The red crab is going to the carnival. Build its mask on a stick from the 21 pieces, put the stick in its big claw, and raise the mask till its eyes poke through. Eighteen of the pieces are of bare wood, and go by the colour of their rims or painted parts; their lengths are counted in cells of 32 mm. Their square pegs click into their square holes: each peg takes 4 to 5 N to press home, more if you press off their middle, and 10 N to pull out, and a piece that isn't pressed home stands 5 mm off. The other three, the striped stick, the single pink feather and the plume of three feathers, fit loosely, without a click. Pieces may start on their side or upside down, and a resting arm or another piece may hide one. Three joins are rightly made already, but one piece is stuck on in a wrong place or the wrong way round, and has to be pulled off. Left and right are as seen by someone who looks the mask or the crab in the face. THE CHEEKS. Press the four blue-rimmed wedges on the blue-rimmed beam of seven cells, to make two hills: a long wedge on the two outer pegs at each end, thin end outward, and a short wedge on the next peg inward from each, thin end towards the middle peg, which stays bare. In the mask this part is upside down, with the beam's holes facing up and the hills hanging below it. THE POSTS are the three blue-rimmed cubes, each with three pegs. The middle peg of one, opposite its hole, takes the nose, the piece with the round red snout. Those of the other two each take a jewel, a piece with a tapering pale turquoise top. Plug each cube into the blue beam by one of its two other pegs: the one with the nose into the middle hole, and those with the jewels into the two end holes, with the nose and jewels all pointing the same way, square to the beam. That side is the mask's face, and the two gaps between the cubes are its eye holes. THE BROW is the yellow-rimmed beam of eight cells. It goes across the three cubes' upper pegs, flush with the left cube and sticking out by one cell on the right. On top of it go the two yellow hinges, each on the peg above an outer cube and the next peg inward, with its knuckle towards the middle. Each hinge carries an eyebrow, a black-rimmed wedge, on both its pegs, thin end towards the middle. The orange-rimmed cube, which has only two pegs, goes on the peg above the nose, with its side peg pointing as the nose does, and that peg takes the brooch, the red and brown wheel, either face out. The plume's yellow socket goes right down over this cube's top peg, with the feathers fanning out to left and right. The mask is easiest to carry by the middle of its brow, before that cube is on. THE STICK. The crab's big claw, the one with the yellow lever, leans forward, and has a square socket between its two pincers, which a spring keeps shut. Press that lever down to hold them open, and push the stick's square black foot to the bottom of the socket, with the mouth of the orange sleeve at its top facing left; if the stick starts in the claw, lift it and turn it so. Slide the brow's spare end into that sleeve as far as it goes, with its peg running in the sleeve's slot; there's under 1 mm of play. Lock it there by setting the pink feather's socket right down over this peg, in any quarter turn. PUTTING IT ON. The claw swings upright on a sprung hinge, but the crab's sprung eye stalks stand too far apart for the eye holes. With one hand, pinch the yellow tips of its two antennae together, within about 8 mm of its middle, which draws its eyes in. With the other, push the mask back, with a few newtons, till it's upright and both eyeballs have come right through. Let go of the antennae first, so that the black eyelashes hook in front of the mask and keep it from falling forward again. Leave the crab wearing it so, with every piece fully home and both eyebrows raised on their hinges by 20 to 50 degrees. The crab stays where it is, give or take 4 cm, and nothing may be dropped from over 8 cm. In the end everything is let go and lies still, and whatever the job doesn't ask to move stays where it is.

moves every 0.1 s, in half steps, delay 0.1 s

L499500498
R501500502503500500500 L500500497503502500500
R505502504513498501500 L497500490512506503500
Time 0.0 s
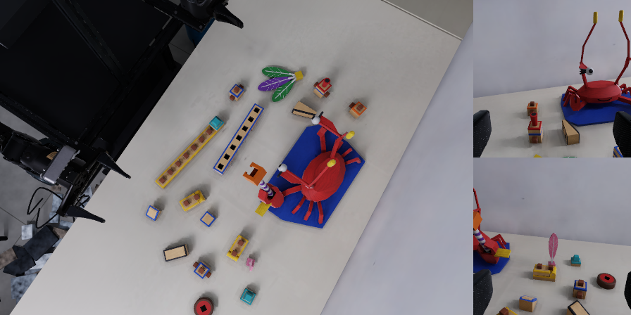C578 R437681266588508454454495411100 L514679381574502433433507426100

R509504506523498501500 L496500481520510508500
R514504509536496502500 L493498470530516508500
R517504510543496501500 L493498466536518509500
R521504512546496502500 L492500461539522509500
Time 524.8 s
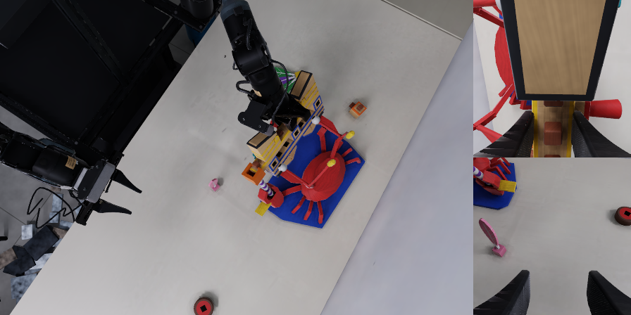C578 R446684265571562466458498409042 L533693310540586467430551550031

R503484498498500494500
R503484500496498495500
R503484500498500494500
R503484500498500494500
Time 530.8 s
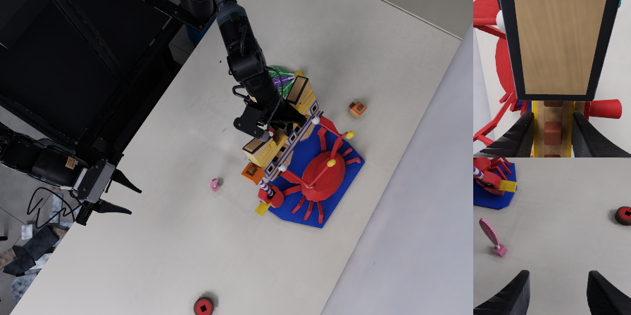C578 R446684265571562467458498409042 L531693307540586467431551550031

R504484499496500495500 L498502497
R503484498498500494500 L498502497
R502484499498500494500 L498502497
R503484500496498495500 L498500497
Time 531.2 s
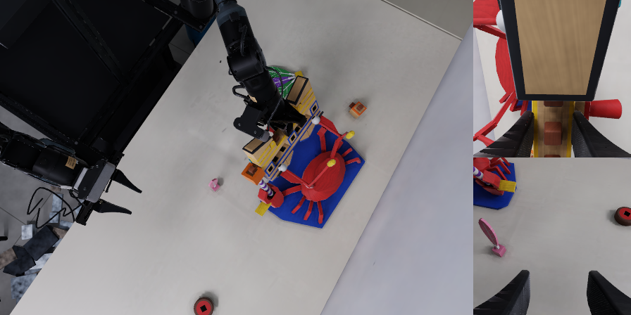C578 R446684265571562466458498409042 L531693307540586467431551550031

R503484500498498494500 L498502497
R503484500498500494500 L498502497
R504484499498500494500 L498502497
R504484499498500494500 L498500497
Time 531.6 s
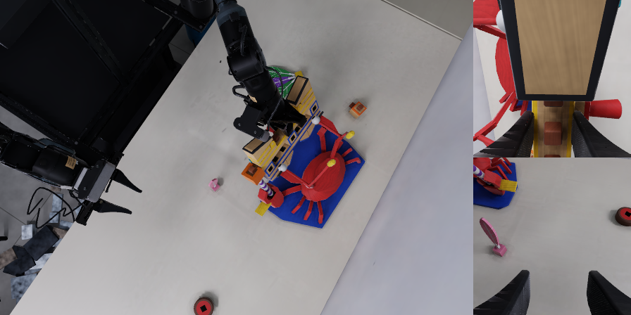C578 R446684265571562467459498409042 L531693307540586467431551550031

R503484500498500494500 L498502497
R503484500498498494500 L498502497
R503484498498500494500 L496500495
R504484499496498495500 L495500494
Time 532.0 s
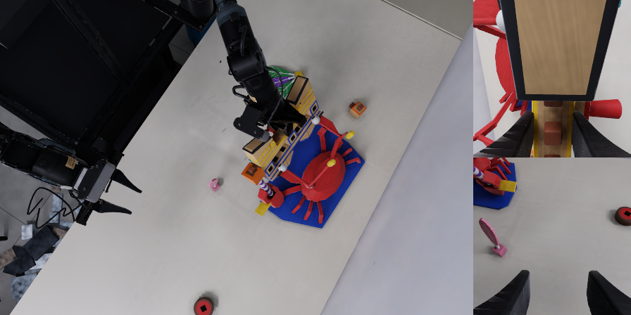C578 R446684265571562467459498409042 L531693307540586467431551550031

R503484500498500494500 L493500490
R503484500498500494500 L492500489
R503484498498500494500 L493502490
R503484498498500494500 L494502492
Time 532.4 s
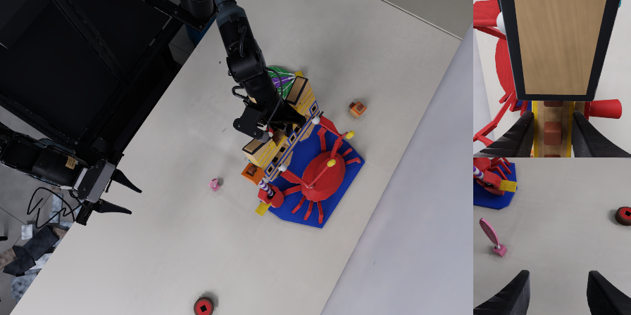C578 R446684265571562467459498409042 L530693307540586467430551550031

R503484500498498494500 L496502495
R503484500498500494500 L496502495
R504484499496500495500 L496502495
R503484500498500494500 L496502495
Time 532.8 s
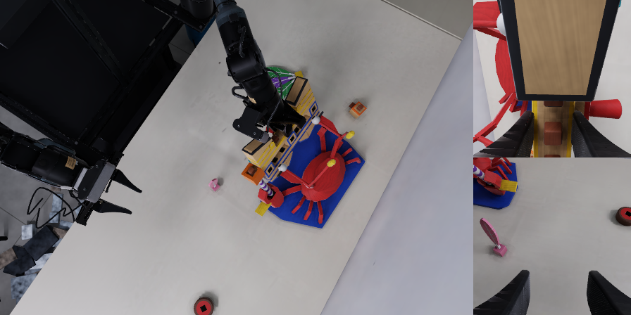C578 R446684265571562467459498409042 L530693307540586467430551550031

R502484499498500494500 L498502494
R503484500498500494500 L496502495
R504484499498498494500 L496500495
R503484500498500494500 L498502497
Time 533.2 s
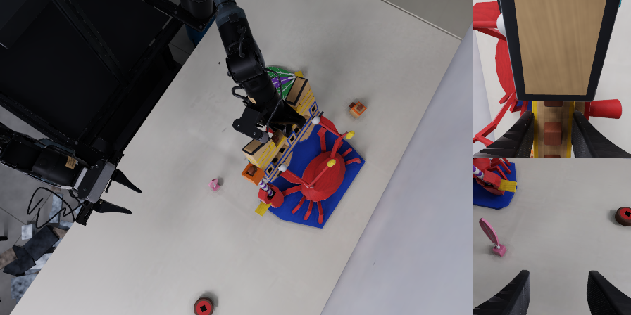C578 R446684265571562467459498409042 L530693307540586467430551550031

R503484500496498495500 L498502497
R503484500498500494500 L498502497
R503484498498500494500 L498502497
R504484499498500494500 L498502497
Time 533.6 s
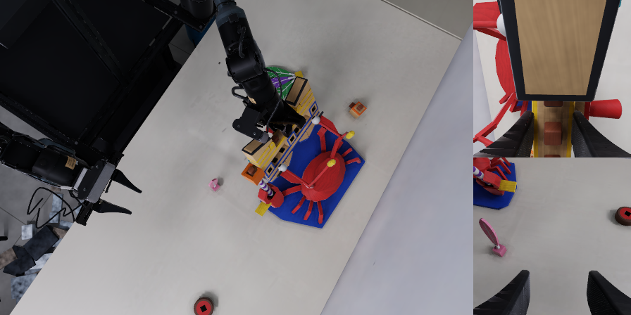C578 R446684265571562467459498409042 L530693307540586467430551550031

R504484502498498494500 L498502497
R503484500498500494500 L498502497
R503484500498500494500 L498502497
R503484500498500494500 L499500498
R504484499498500494500
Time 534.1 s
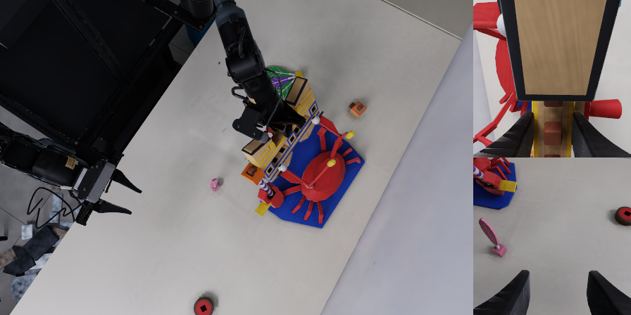C578 R446684265571562466458498409042 L530693307540586467430551550031

R503484500498500494500 L500500500500500500514
R503484500496498495500 L500500500500500500512
R504484499496498495500 L500500500500500500510
R503484498496500495500 L500504503
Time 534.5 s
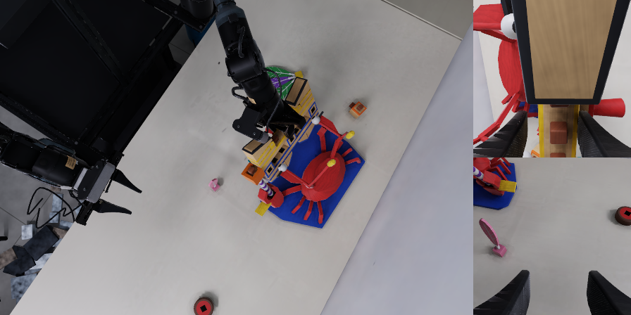C578 R446684265571562467458498409042 L530692306540585467431552550041

R503484500498500494500 L498506504
R503484500498500494500 L498506504
R503484500498498494500 L496500505
R503484500498498494500 L493496507
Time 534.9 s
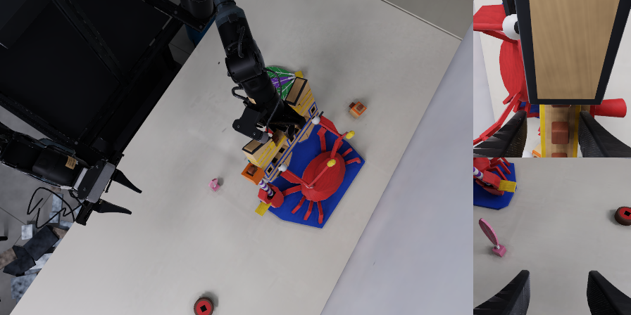C578 R446684265571562466458498409042 L530692306541585467431553550042

R503484500496498495500 L486480515
R503484500498500494500 L478464521
R504484499498500494500 L474458526
R503484498498500494500 L477460526
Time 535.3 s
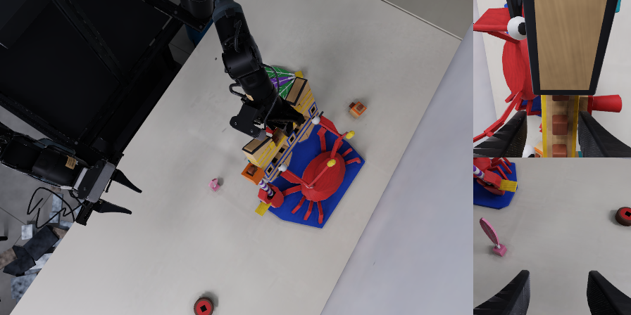C578 R446684265571562467459498409042 L529688307541585466432553550042

R503484498498500494500 L484478522
R503484500498500494500 L492492516
R503484500498500494500 L494502512
R503484500498500494500 L494504509
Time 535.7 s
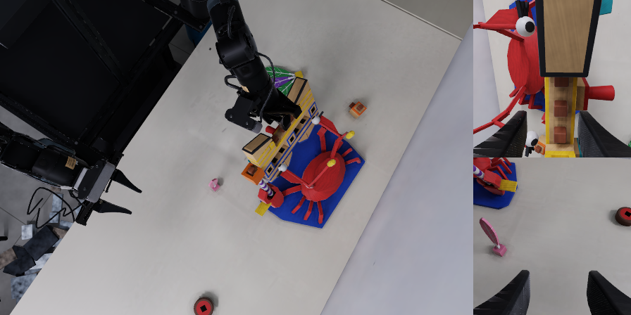C578 R446684265571562467459498409042 L527684309541584466432553550042

R504484499498500494500 L494504509
R503484500498500494500 L494504509
R503484500498500494500 L496504508
R503484500496500495500 L496504508
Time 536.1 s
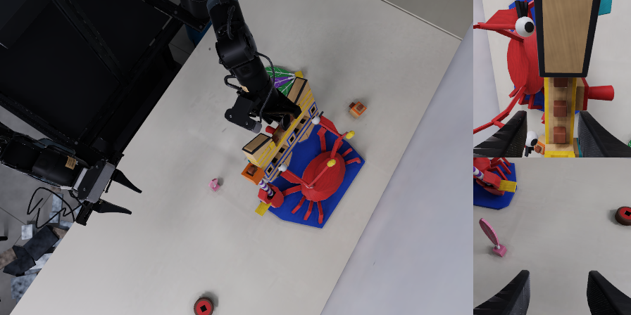C578 R446684265571562467458498409042 L527684309541585466432553550042

R504484499496498495500 L497504510
R503484498498500494500 L497506510
R502484499496498495500 L497506510
R503484500498500494500 L495506511
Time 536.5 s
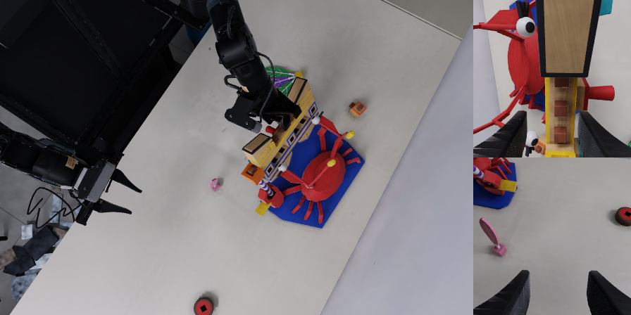C578 R446684265571562467459498409042 L527683309541584466432553550042

R504484499498500494500 L495506511
R504484499498500494500 L497506510
R502484499498500494500 L497506510
R504484499498500494500 L497506510
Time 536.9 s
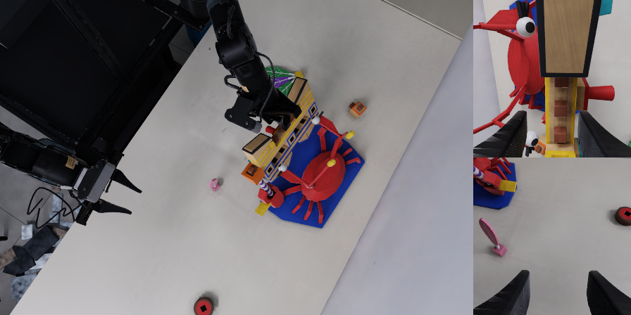C578 R446684265571562466459498409042 L527683309541584466432553550042

R506486501496498495500 L499504508
R507486500498496497500 L501502509502496503500
R516488501496490505500 L516494508496490508500
R527488503494484512500 L527486507490482510500
R538492505492476520500 L546476509482474513500
